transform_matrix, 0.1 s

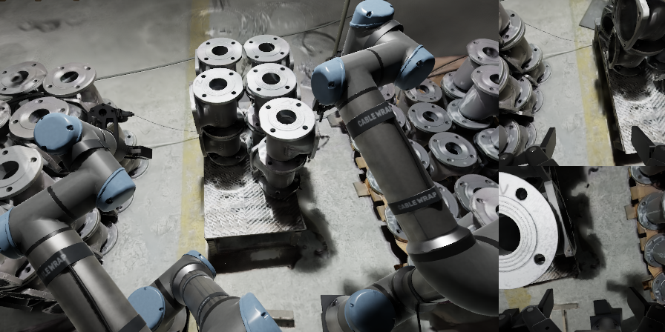R 469 -228 463, 0 0 -100, -9 -100 0, 88. L 370 356 423, 48 0 -88, -1 -100 -1, 88. Camera -99 9 1069, 56 2 -83, 1 -100 -1
right matrix: 0.996 -0.088 -0.004 0.469 -0.088 -0.996 -0.003 -0.228 -0.003 0.003 -1.000 0.463; gripper: 0.088
left matrix: 0.879 -0.009 0.477 0.370 -0.010 -1.000 0.001 0.356 0.477 -0.006 -0.879 0.423; gripper: 0.088

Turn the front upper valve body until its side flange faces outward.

right matrix: 0.996 -0.087 -0.005 0.447 -0.087 -0.996 -0.001 -0.251 -0.005 0.001 -1.000 0.460
